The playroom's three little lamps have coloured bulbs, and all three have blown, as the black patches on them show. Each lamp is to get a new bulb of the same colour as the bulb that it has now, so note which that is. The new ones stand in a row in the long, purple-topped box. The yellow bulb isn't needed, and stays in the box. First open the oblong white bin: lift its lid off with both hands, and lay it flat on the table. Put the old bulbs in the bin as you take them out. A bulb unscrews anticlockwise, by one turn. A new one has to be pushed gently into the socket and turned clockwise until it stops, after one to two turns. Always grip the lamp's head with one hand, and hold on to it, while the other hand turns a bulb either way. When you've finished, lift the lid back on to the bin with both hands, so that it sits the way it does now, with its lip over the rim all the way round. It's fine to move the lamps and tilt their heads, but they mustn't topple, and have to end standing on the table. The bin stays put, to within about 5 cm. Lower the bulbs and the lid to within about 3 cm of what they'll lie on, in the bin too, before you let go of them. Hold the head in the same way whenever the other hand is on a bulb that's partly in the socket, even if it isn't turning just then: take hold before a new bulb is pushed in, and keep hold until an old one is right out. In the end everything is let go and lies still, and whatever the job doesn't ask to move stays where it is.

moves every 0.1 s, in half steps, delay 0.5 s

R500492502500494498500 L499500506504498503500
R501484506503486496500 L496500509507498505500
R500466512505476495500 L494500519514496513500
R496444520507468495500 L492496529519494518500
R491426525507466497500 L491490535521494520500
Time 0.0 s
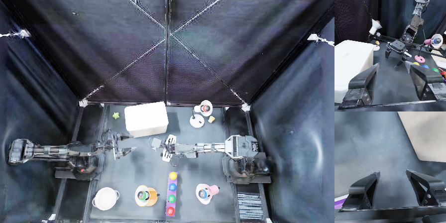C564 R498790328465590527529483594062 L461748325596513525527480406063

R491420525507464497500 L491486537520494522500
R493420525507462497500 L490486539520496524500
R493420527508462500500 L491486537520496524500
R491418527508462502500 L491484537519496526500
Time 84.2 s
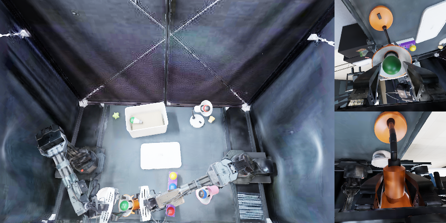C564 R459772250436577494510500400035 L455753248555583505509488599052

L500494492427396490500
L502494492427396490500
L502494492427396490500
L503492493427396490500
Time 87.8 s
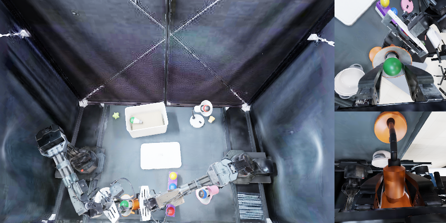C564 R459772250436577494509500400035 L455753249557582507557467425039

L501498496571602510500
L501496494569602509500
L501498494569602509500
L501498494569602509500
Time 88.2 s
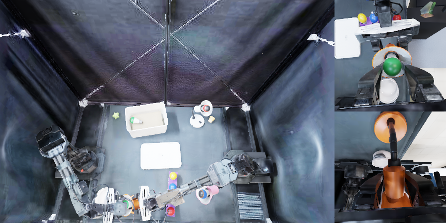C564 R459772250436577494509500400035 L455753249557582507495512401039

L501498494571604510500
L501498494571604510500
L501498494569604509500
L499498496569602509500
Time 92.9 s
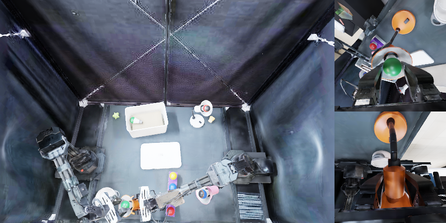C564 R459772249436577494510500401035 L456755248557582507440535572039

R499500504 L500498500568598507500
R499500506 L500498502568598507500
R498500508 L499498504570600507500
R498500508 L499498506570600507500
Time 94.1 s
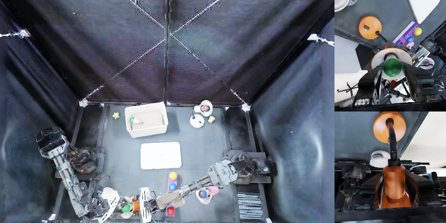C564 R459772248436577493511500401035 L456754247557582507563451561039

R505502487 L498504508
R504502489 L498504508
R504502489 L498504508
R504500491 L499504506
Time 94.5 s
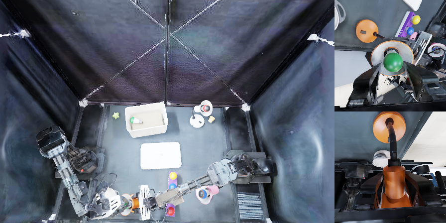C564 R458772251436577494509500400035 L456754247557582506574446540052

R504502491 L499504504
R503500493 L499502504
R504500491
R504502491
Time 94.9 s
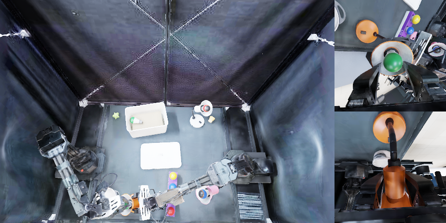C564 R458772251436577494509500400035 L456754247557582506574445539052

R503502493
R503500493
R502500492
R501500494
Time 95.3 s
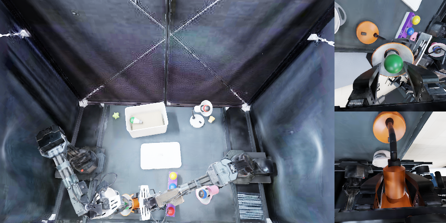C564 R458772250436577494509500400035 L456754247557582506574445539052

R503500494
R503502494
R501502494
R501502494
R503500496
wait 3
L498494500
L494492499
L486480497
R497500507 L481468494
R496500509502502500528 L476458489
R496500509500502500528 L474454489
R504490509500502500524 L480452490494500497500
R510480512502502500506 L483450491493498497500
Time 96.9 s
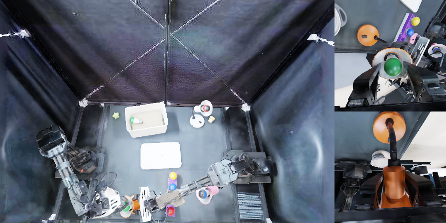C564 R459772249436577494510500401035 L455754248557582508574445539052

R525460519 L501446494485494495500
R537442521 L515444499479492494500
R547428521 L530442504475488491500
R549424520500502498500 L541444508473486491500
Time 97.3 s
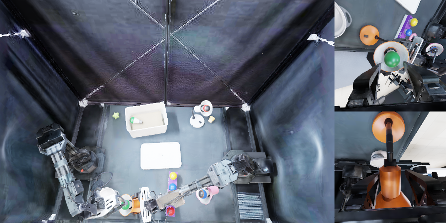C564 R460772248436577493511500401058 L451748248557582508574445539052

R545422521501502496500 L540452506475488491500
R541426522503500494500 L536458505479490492500
R534428523503500493500 L530464502483492495500
R531422520503500494500 L528468503485492495500
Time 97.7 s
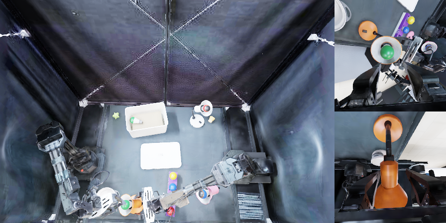C564 R465766248437577493511500401061 L451740248558581503572447544052

R529418518503498494500 L528470503485492495500
R531416518503498494500 L528472503487492493500
R519438516 L520478500491494494500
R521440516501500496500 L522478500489494494500
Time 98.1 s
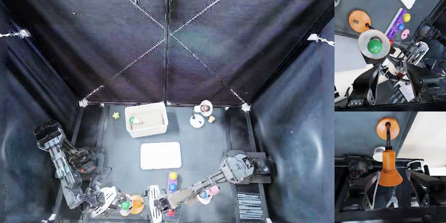C564 R473753249439579493512501401061 L457733250562579498566450555052

R525434517501498496500 L526476501489494496500
R533422519501498494500 L532474504487492495500
R521442516 L522482500491494496500
R527448518503500496500 L526484501493494497500
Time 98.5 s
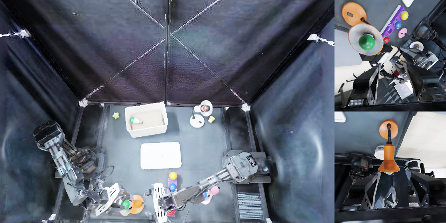C564 R479740250443582493514502401061 L461730251563577496563452561052

R537446519503500494500 L533482500491492496500
R537446517 L534482503491492494500
R541450518501500496500 L538482505489492494500
R545460519501498494500 L542482506487490493500
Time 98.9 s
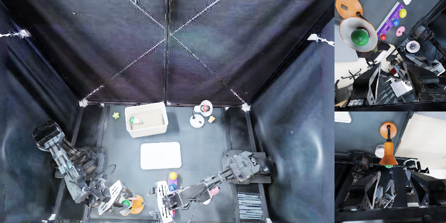C564 R484730251445584493516502401061 L465727253565575494560454566052

R553466522503498494500 L549482508487488495500
R555474521503498494500 L553484508487488495500
R559488520503498493500 L553486508487490495500
R557500519503500493500 L553488510489490496500
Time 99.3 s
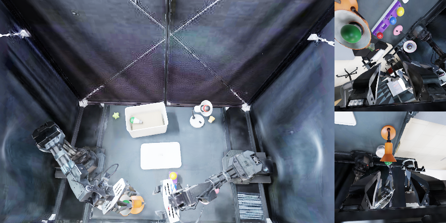C564 R491721252448585493518502402061 L469725254567574494556455569052

R557508521504500491500 L553488510489490494500
R557512521504500491500 L553490508489490494500
R559514520504500491500 L553492510489490494500
R559514520504500491500 L553492510489490496500
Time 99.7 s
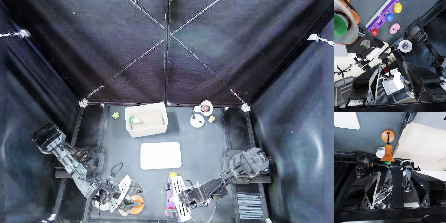C564 R501714253450586492520502402061 L477723256569572494551458575052

R558518517504500489500 L553490510489490494500
R555518519504502489500 L553490510489490494500
R558520517504500489500 L553492508489492494500
R556522517504500489500 L553490510489492494500
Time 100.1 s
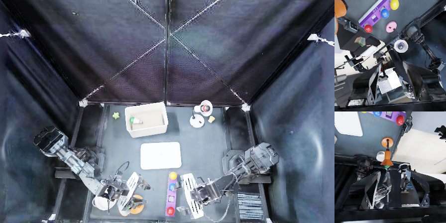C564 R513712255453588491523502403061 L485723259571570494546460580052

R556524517504500489500 L553492512489492494500
R554530515504500489500 L551492510489492494500
R552536514504500489500 L553494512489492494500
R552540514506500489500 L553494510489492494500
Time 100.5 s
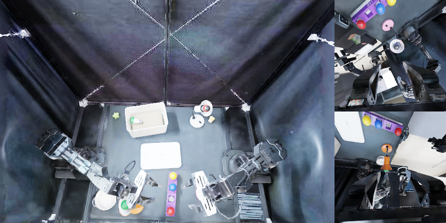C564 R525712257456589491525502403061 L494723261573569495541463584052

R550546514506502489500 L553496512489492494500
R547552511507500487500 L551498512489492494500
R540556512506500489500 L549500510489492494500
R538562512507500487500 L551500512489492494500
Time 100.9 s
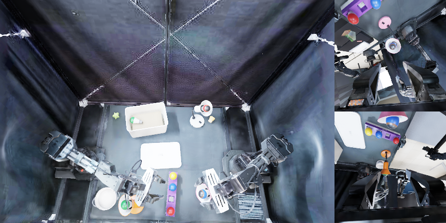C564 R537713259459591490527501404061 L502724264574567496536466587052

R535566509506502489500 L549502510489494494500
R533568508506500489500 L549504512489494494500
R529572508506500489500 L549504512489494494500
R529574508507500487500 L547504511491494494500
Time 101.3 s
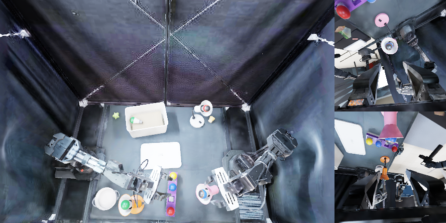C564 R548717261462592489529501404061 L510726266575566496532469589052

R527574507507500487500 L545504509491494494500
R523570507507500487500 L541504508491494494500
R513556505506502489500 L531498506491496494500
R509550504506502491500 L526494505491496494500
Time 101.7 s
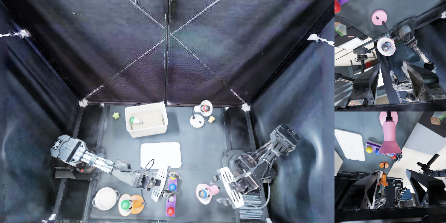C564 R556725263465593489531500405061 L518729269576565496529472592052

R509548504506502491500 L522492502493498495500
R509544504506502491500 L522490502493498495500
R506540503508502491500 L518488503493498495500
R504538503508502491500 L516488503495498495500
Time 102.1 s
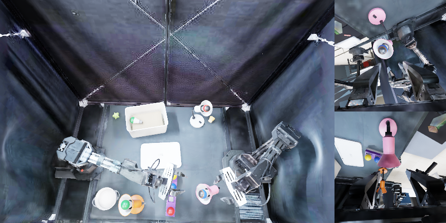C564 R562733264469594489533500406061 L525733271577564497526474593052

R498532502508504491500 L510484500495498495500
R497532504508504491500 L510484500495498495500
R499532504507504493500 L511484498495498495500
R501534504507502493500 L514484501495498495500
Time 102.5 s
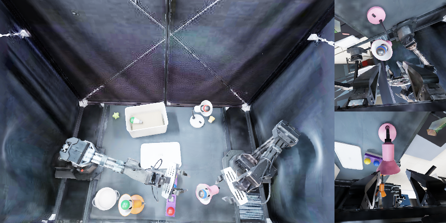C564 R565738264470595488534499406061 L528735272577564496525476594052

R499532504508502491500 L512486500495498495500
R495526503508504491500 L510482500495498493500
R493524503507504493500 L507480497495498495500
R493524503507504493500 L504482499495498495500
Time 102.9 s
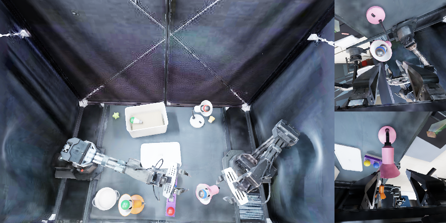C564 R567740264471595488534499406061 L529736272577564496524476594052

R493522503507504493500 L504484499497498495500
R493522503507504493500 L504482499497500495500
R493518505505504495500 L502484498
R495510503 L502488498
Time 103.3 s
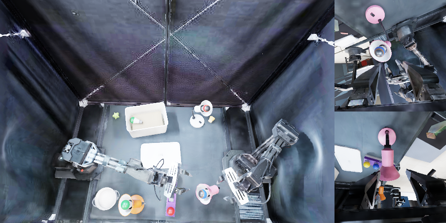C564 R568741265472595488534499406061 L530736272577563496524477594052

R495506503 L502490500
R498502502 L500492500
L500496502
L498496500
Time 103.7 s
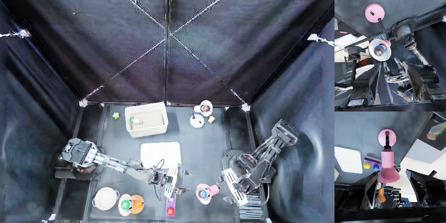C564 R568743264473596490534500406061 L530736272578563496523477595052

hold
R495510503
R493518503
R486536508500502502500
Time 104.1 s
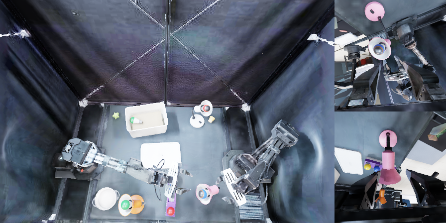C564 R567744265474596491533500406061 L531735272578562496523478595052

R482550509500504502500
R480556506
R481556502500502502500
R482554499
R484550497
R488536498
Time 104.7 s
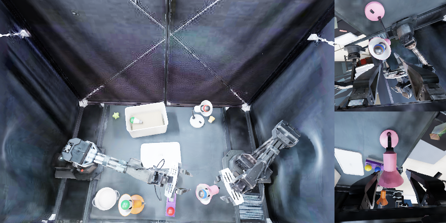C564 R566748266473596492531500405061 L531735272578562496523478595052

R492528498
R494526499
R494524499
R494520499
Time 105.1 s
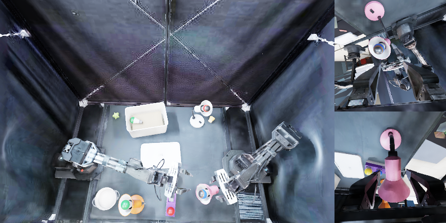C564 R562758266473596492529500404061 L531734272579562496523478595052

R494516499
R496514499
R496516497
R494514497
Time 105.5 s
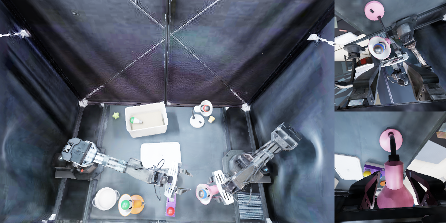C564 R561763266473596492528500404061 L531734272579562496523478595052

R496510499
hold
hold
hold
